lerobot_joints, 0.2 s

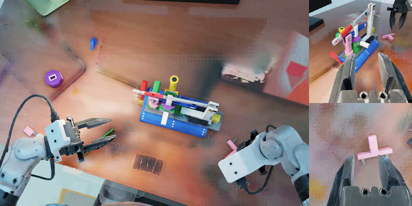R joints -53 -68 69 3 2 -20 69, 227 -178 57, -15 20 -97, 73 68 3, 34. L joints 35 55 16 -30 -49 2 -48, 197 131 155, 55 -82 -15, -82 -56 5, 32. Camera 97 3 961, 22 6 -97, 26 -96 0
{"right_j1.pos": -53.1, "right_j2.pos": -68.2, "right_j3.pos": 69.1, "right_j4.pos": 2.9, "right_j5.pos": 2.3, "right_j6.pos": -19.7, "right_j7.pos": 68.6, "right_grip.pos": 40, "left_j1.pos": 34.6, "left_j2.pos": 55.2, "left_j3.pos": 15.7, "left_j4.pos": -29.8, "left_j5.pos": -49.0, "left_j6.pos": 2.0, "left_j7.pos": -48.3, "left_grip.pos": 39}

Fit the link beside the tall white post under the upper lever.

{"right_j1.pos": -53.1, "right_j2.pos": -66.6, "right_j3.pos": 67.0, "right_j4.pos": -6.2, "right_j5.pos": -13.3, "right_j6.pos": -22.1, "right_j7.pos": 69.2, "right_grip.pos": 41, "left_j1.pos": 34.6, "left_j2.pos": 55.2, "left_j3.pos": 15.7, "left_j4.pos": -29.8, "left_j5.pos": -49.0, "left_j6.pos": 2.0, "left_j7.pos": -48.3, "left_grip.pos": 39}
